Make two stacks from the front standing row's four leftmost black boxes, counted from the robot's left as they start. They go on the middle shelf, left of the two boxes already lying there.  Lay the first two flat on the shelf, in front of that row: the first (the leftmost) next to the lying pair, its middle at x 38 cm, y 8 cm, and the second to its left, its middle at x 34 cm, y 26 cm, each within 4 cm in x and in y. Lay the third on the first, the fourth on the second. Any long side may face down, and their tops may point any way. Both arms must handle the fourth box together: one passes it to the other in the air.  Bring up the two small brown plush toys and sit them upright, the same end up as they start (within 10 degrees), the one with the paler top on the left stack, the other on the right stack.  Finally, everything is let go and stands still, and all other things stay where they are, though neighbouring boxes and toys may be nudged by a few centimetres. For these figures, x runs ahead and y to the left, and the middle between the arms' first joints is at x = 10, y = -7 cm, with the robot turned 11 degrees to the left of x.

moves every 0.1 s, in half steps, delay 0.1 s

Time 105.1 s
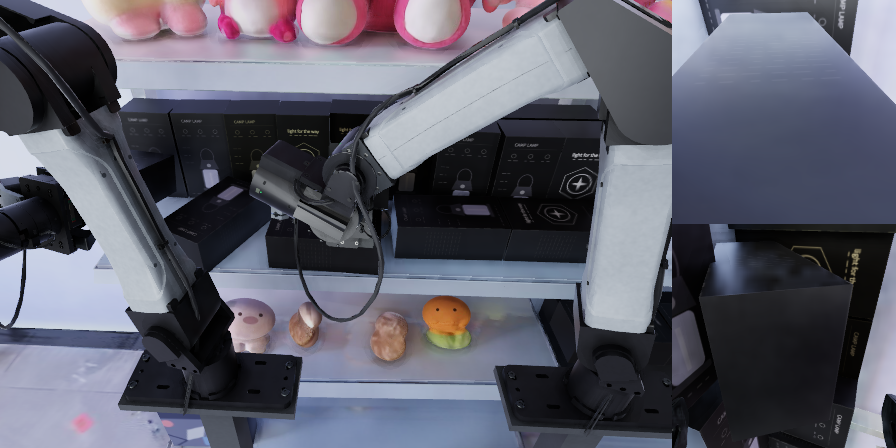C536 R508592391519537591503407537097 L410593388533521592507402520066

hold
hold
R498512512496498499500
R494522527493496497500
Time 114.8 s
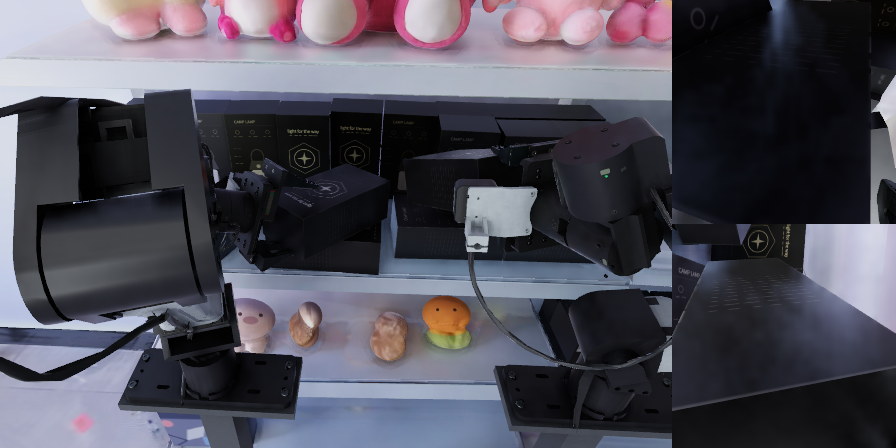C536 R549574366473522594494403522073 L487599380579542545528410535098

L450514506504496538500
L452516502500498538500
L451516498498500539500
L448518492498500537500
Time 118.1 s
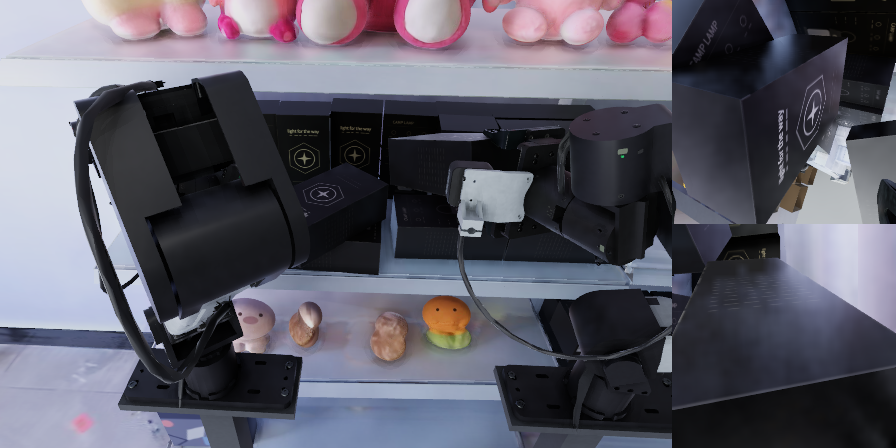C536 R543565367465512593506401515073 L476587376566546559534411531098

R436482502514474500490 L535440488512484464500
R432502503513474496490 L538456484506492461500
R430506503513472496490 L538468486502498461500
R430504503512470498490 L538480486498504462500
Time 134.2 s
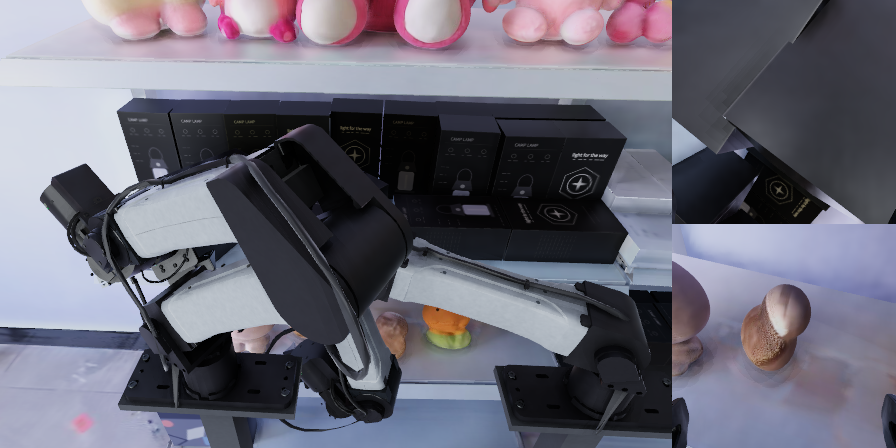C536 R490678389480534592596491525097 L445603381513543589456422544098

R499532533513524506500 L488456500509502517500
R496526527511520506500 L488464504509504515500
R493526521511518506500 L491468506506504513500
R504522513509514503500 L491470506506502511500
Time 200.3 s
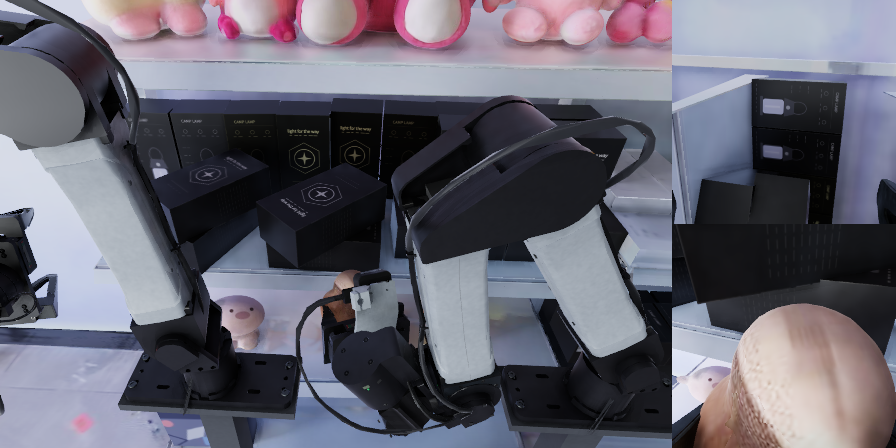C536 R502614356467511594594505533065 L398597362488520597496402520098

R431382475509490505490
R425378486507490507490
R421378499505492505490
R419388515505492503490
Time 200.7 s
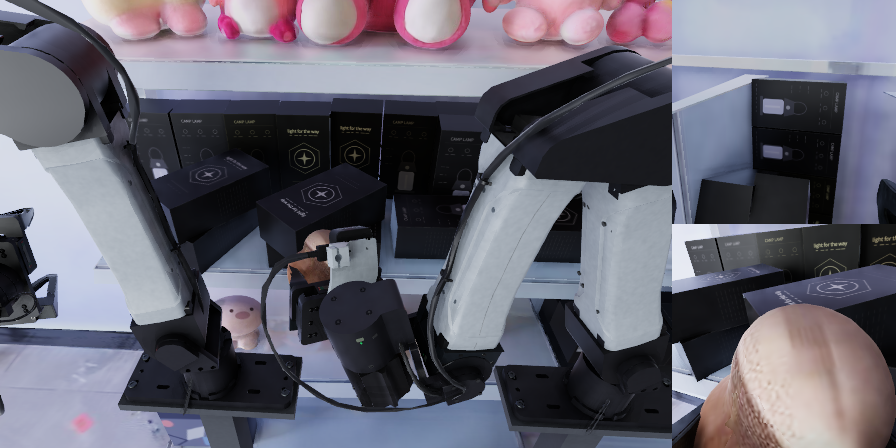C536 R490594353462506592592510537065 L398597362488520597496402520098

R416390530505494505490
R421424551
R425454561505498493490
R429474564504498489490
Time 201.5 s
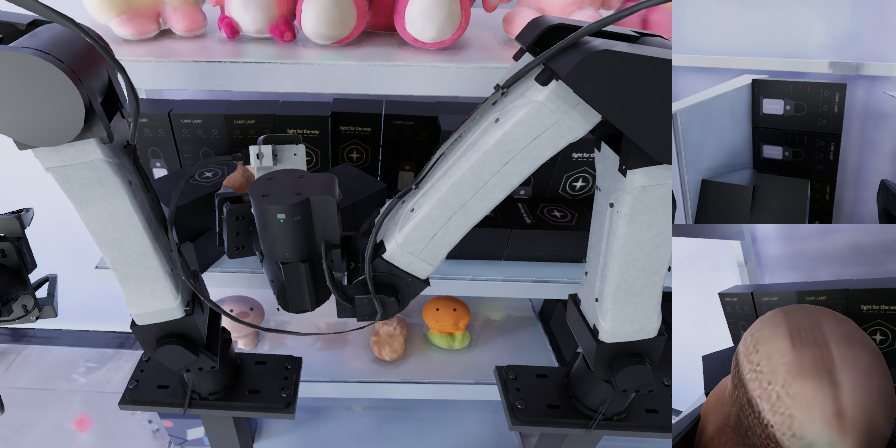C536 R471576367461504592592512538065 L398597362488520597496402520098

R440514552500496490490
R440518552500494490490
R437522559500494490490
R429524574502496489490
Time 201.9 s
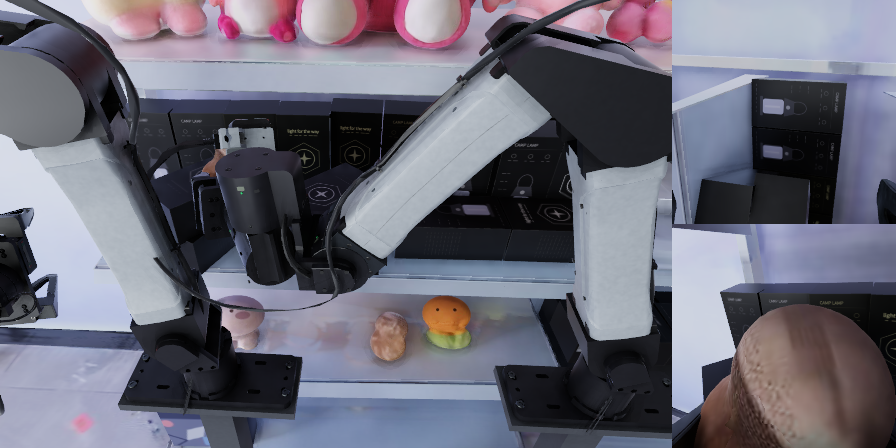C536 R463576375460505592591511539065 L398597362488520597496402520098

R447524557502496489490
R447524557502494489490
R444520566503494491490
R438518579503496491490
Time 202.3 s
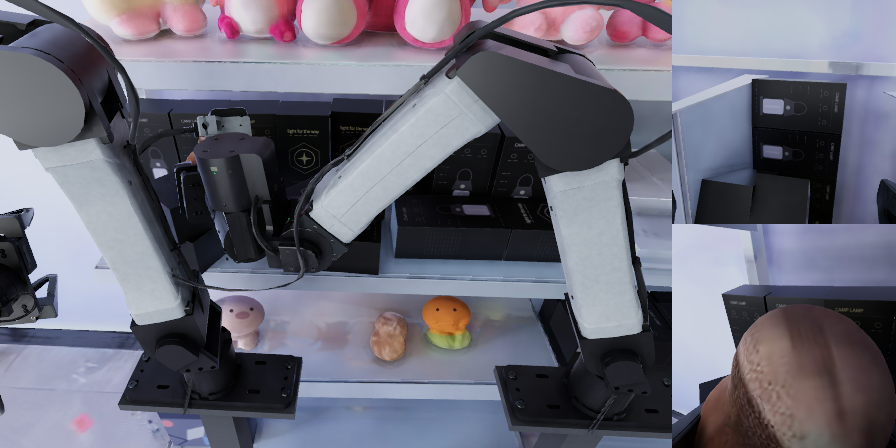C536 R456576384459505591591510540065 L398597362488520597496402520098

R445522588501496492490
R451522585501496494490
R460522575501496496490
R468526566503498495490
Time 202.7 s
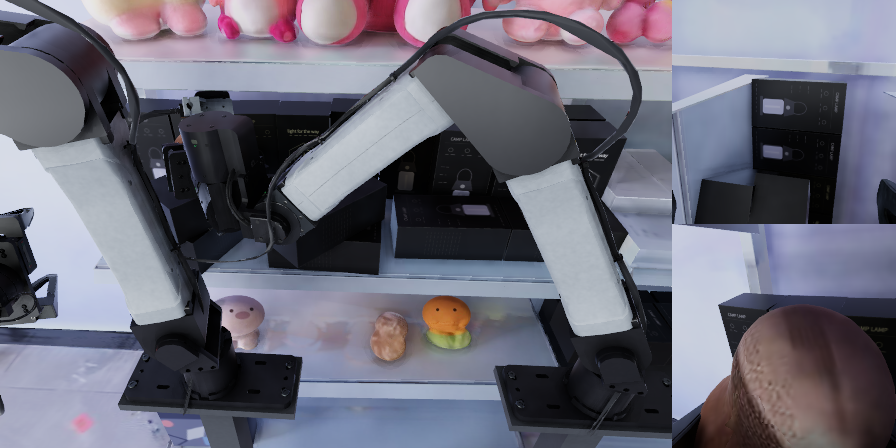C536 R449575396459504591591510540065 L398597362488520597496402520098

R475530555503500493490
R479530546501500494490
R486536537501500492490
R489540530500500490490
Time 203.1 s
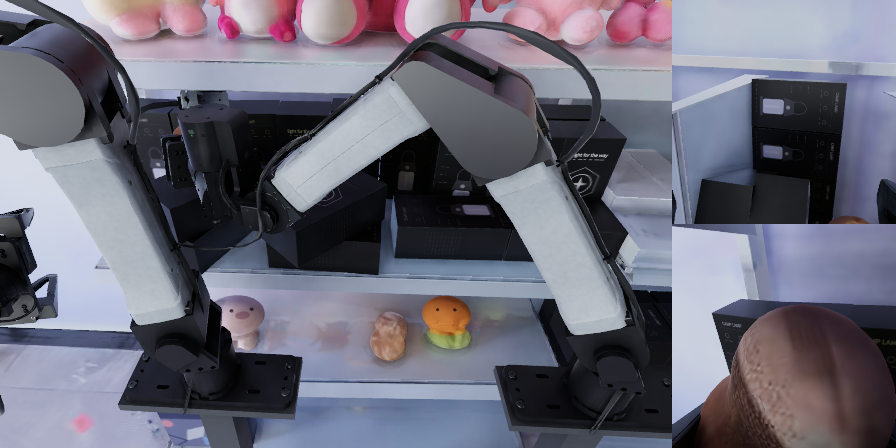C536 R447576402459504591591510540065 L398597362488520597496402520098

R490546524500500490490
R490546524500500490490
R491542522501502492490
R491538522501502496490
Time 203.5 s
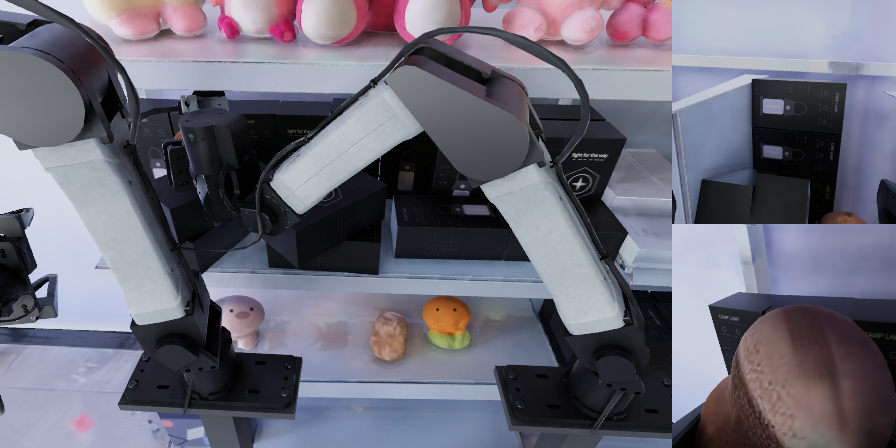C536 R447579403459506591591508541065 L398597362488520597496402520098

R491534522
R491534522
R491528522
R493522521502502500490
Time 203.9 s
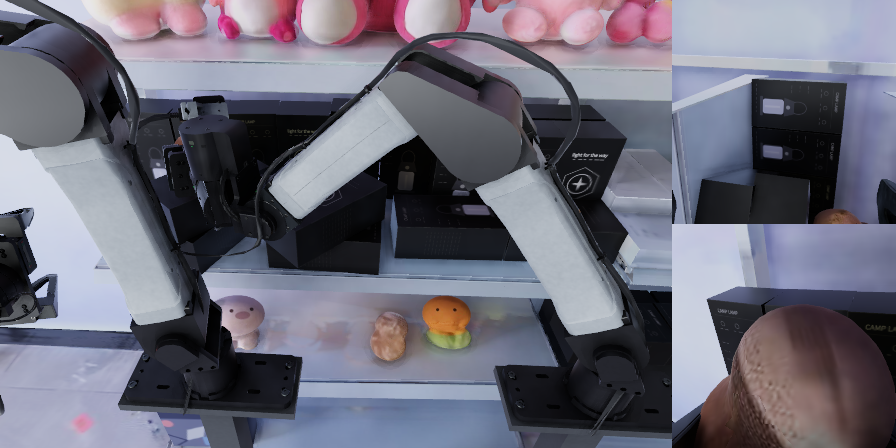C536 R446581403459505591591508541065 L398597362488520597496402520098

R493520521
R493520519
R493524519
R493524519
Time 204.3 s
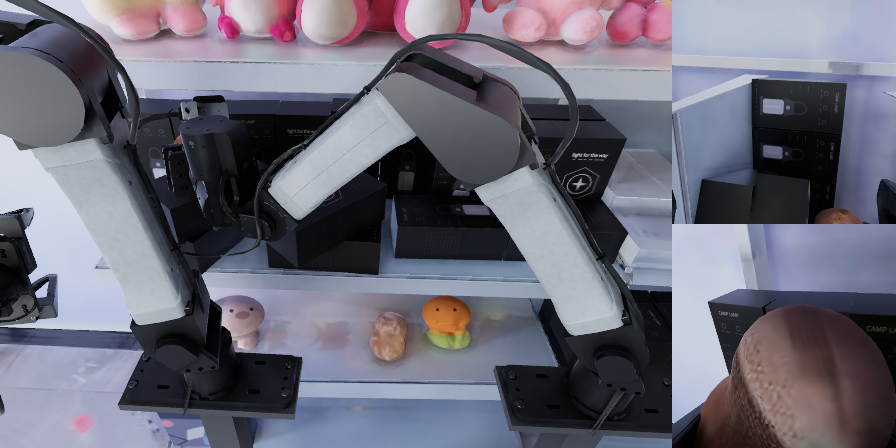C536 R446580403459505591591509541065 L398597362488520597496402520098

R495524519
R495524519
R497524517
R498514511
R499512506
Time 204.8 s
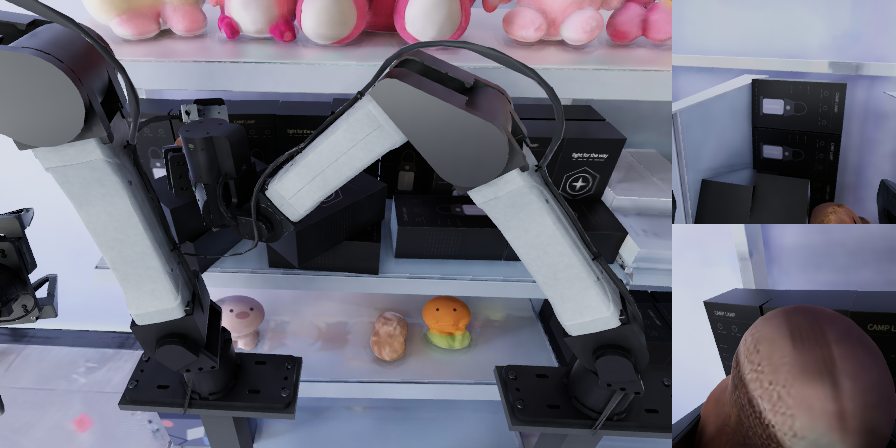C536 R446582405460504591591510540065 L398597362488520597496402520098

R500512502
R500510502
R500508502
R500508502
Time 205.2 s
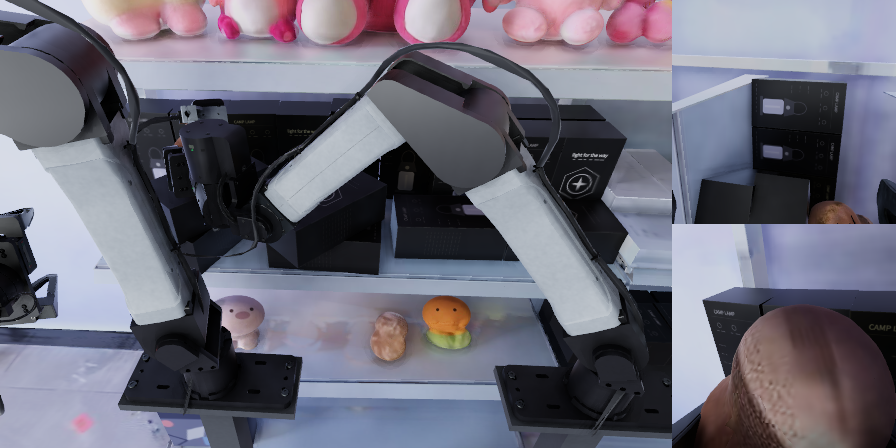C536 R445583405459504591591509540065 L398597362488520597496402520098

R502508500
R502508500
R502506500
R502506500
R502506500
R502506500
R502506500
R502506500
R502506500
R502506500
R500506500
R500506500
R502504498500500498534
R502504498500500498534
R506518499499500494524
R512522500499502494500
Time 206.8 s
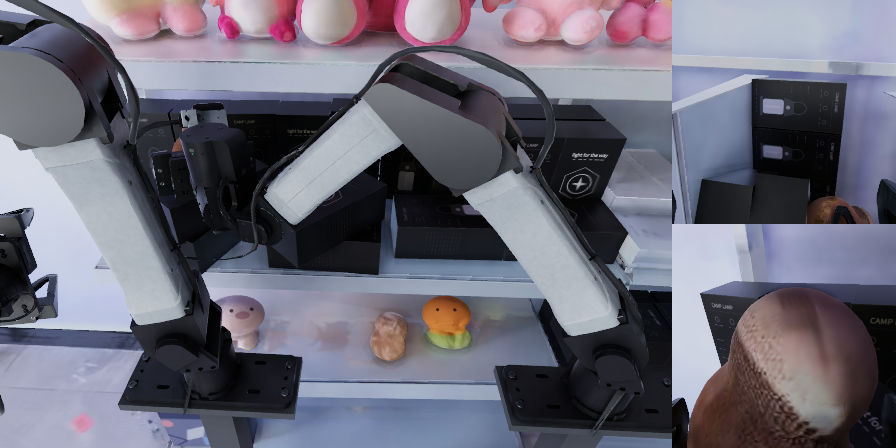C536 R446585405460505591591507540097 L398597362488520597496402520098

R522502474
R528480447500504502500
R534456425503504506500
R534452407503504506500
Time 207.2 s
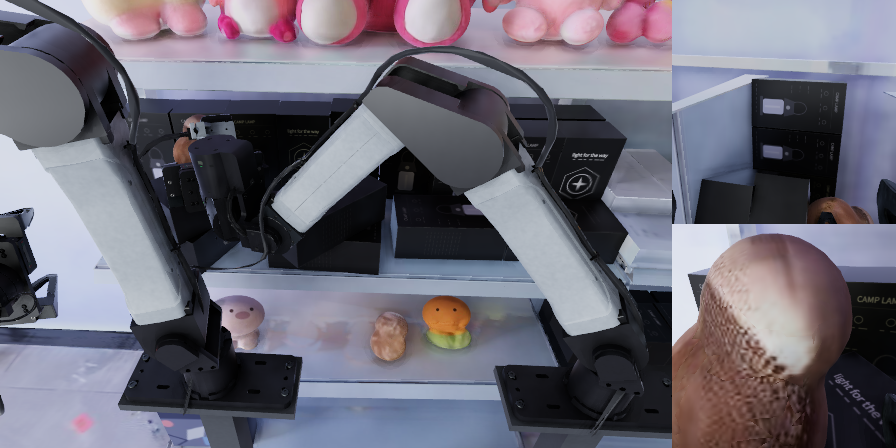C536 R450589402461508592592505539097 L398597362488520597496402520098

R530444398504500510500
R525432417504500513500
R549430451502504512500 L524502512489504498500
R572430482500506510500 L546506523477510498500
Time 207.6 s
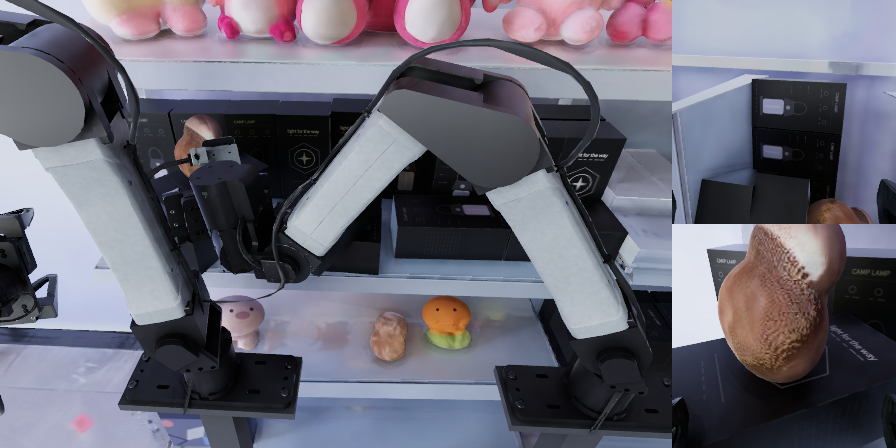C536 R454591390459510591591501541097 L398597362488521597497402520098

R568430495500508510500 L550508522477510496500
R572436494498504511500 L548504521476508500500
R582444495495500509500 L550504520474506502500
R588452496495496509500 L550498522473506506500
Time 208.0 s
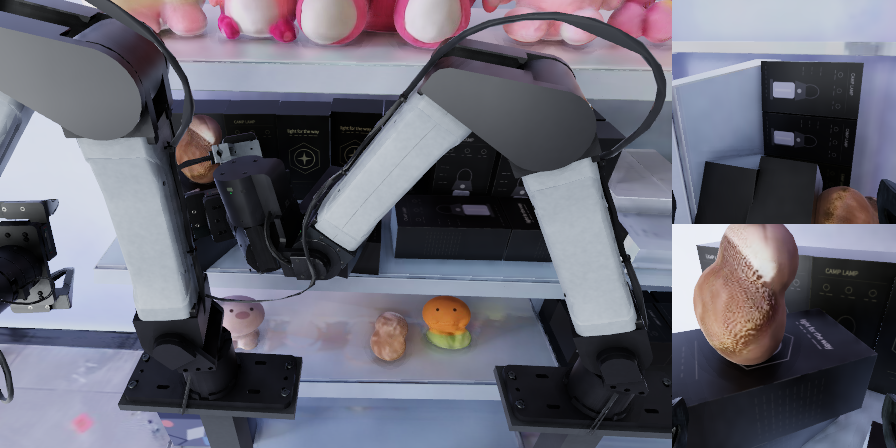C536 R465590388460514590591498541097 L406596367493531595502405531098

R586456496494494511500 L550498520473504508500
R580456493494492511500 L552504518473504506500
R580458491492492511500 L554506518471504509500
R555458491494494515500 L538510510476500504500
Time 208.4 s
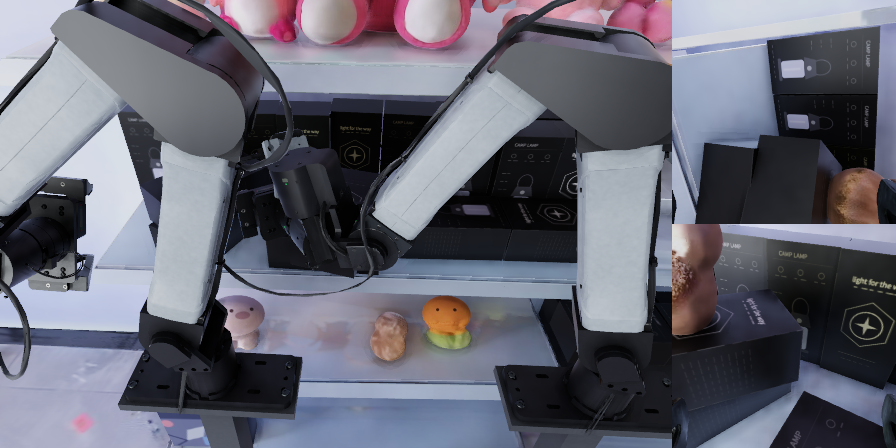C536 R481591389460520589591496542097 L414593371495541591514410542098

R553458491495494517500 L536512508477498506500
R561466490494492515500 L540516510477498508500
R580470491492492513500 L549512512476500514500
R556464493496494515500 L531514505481496509500
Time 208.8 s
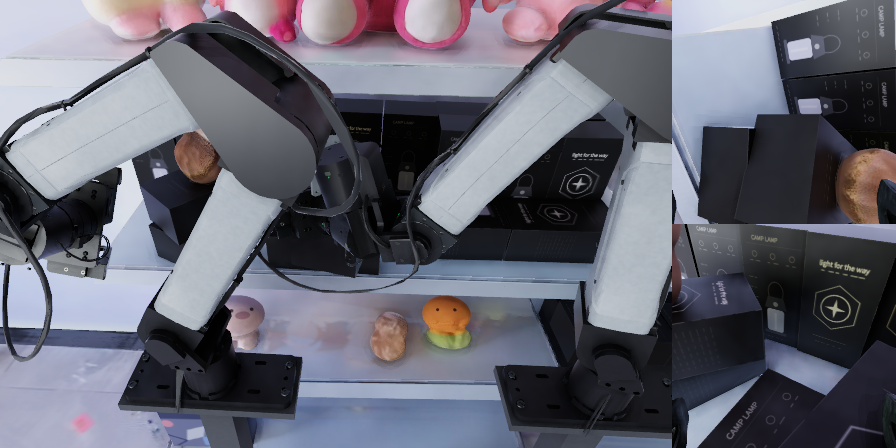C536 R492591388457525587589498545097 L422591374494549587524416549098

R558466495496496515500 L531518503481496509500
R563474492494494513500 L537522504480496511500
R577476489492492513500 L548518506479498518500
R553472491496494515500 L528516499482494511500
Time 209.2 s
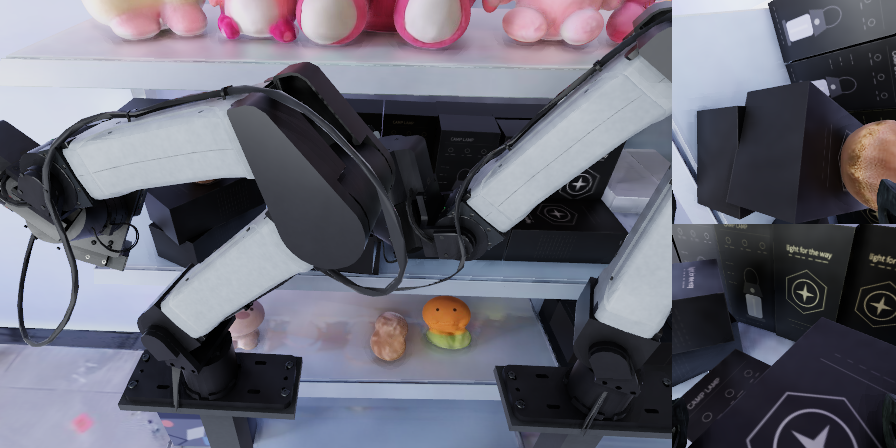C536 R505592388458529586590499544097 L430591377492554584535423553098

R547476490496492515500 L521522494483492509500
R555484489496490511500 L527528494484492511500
R573486490494492511500 L539528494484496515500
R547480488498492511500 L523524492485492510500
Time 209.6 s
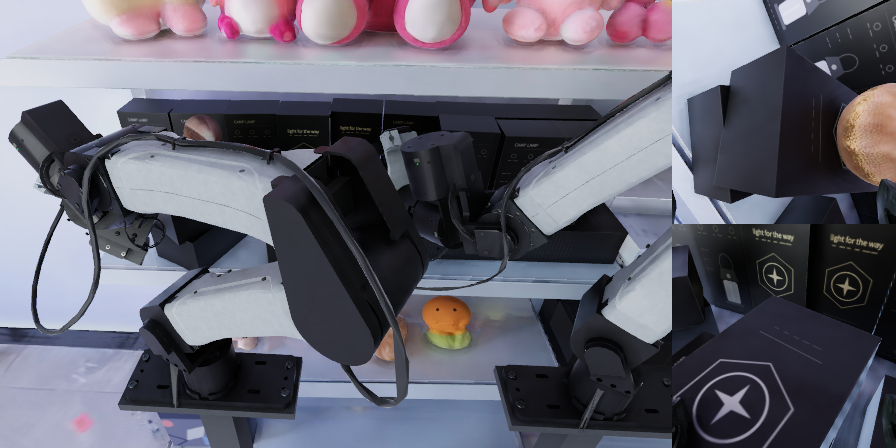C536 R516593388457533584589503545097 L438591378489556582546429554098

R542486487498490511500 L513526490487490510500
R551494488497490509500 L513530490487490510500
R569500489495492507500 L521526491488494516500
R542496487499490504500 L507524491489490510500
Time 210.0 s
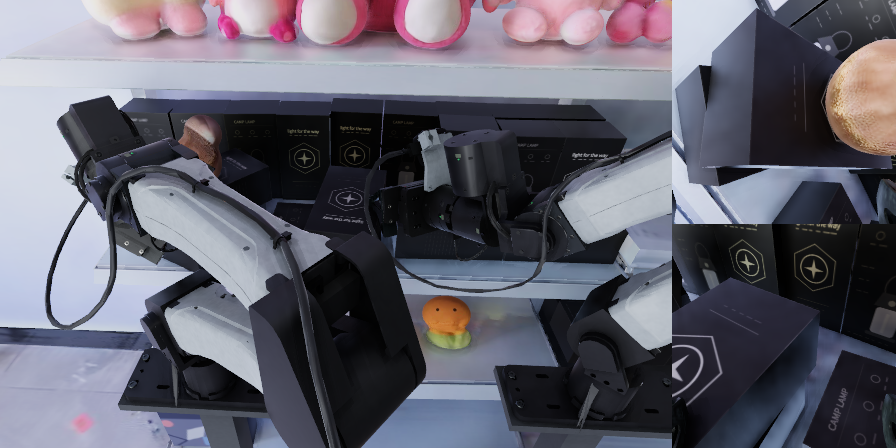C536 R527595389457536583590507544097 L444592378488557582553434553098

R540500487496490503500 L500524490492488511500
R549496490497490505500 L503524491492490513500
R562490492499494506500 L511520494494496515500
R561484490501494508500 L509516494495494517500
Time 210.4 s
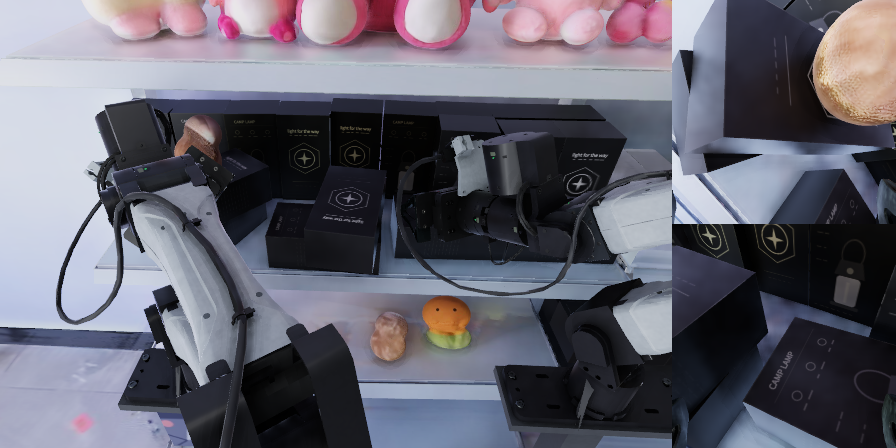C536 R540599388460543581591508540097 L448592379488556582560438551098

R559482486501492508500 L507516495497494519500
R542480487503490508500 L499514496497490517500
R540474481508490509500 L498510498501490518500
R545474476508492509500 L501502504503492520500
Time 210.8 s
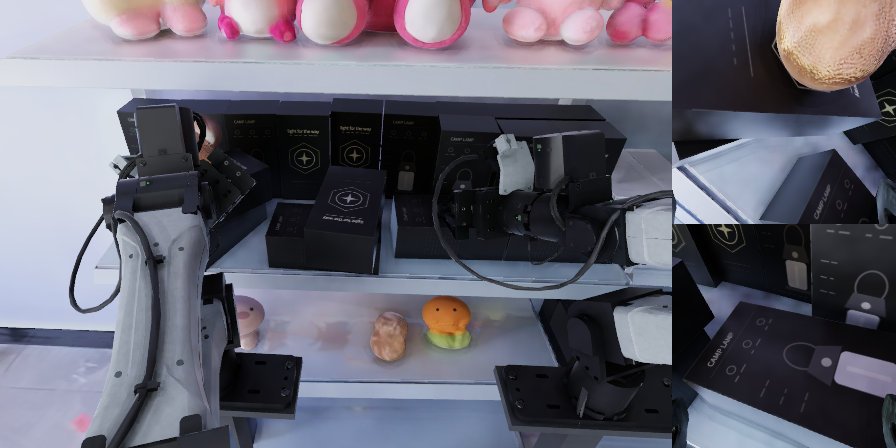C536 R553600388463546581593512536097 L454593379490554583568443546098

R531470481511490506500 L494500503505490517500
R525452482517490505500 L492502503503488518500
R529438481519492505500 L499504504503490518500
R528430487523494504500 L499504504503490518500
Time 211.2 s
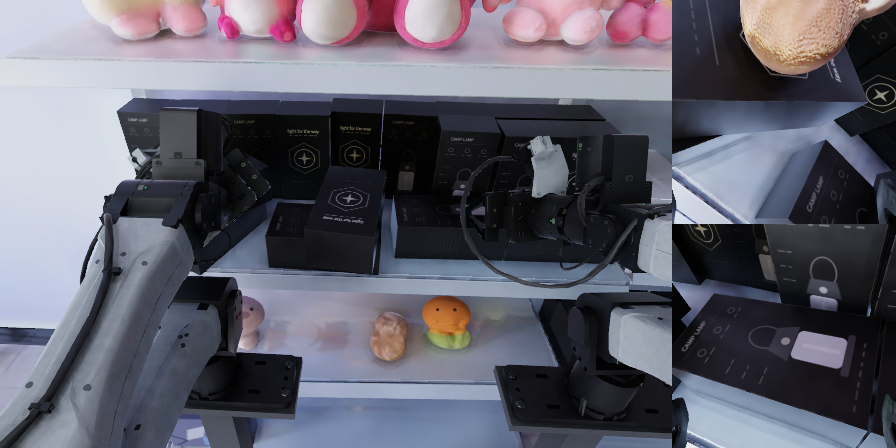C536 R563600384466546582594516530097 L459592380491551586575447539098

R535424488525500502500 L499502504503488520500
R546434482521506503500 L503500504506490521500
R538442486520506501500 L497500505505488519500
R511442494522496496500 L501494504509488521500
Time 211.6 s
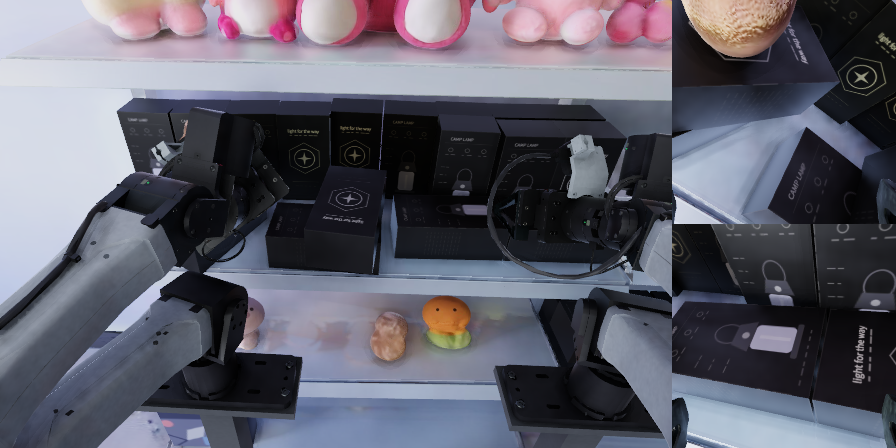C536 R573596382473544586596519520097 L465591381493548587581452533098

R488446500519490495500 L511492504512492524500
R486450502517490493500 L527480502514498524500
R490452502517492493500 L525472502516498522500
R492454501517494495500 L519466503517496516500
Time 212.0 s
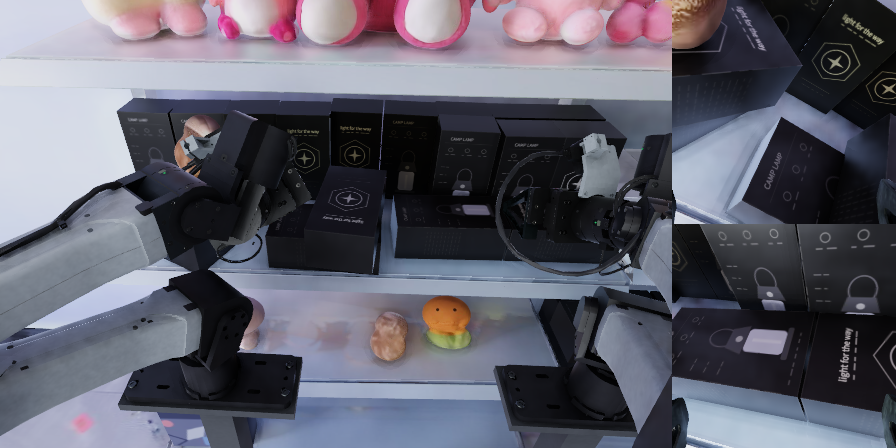C536 R573595381472542586596519522097 L473591381496546589589461524098

R490456502515494495500 L515460504518494511500
R492464501513496496500 L515460504518494509500
R496480501508498497500 L513460504517494507500
R496492501 L509464505517494505500
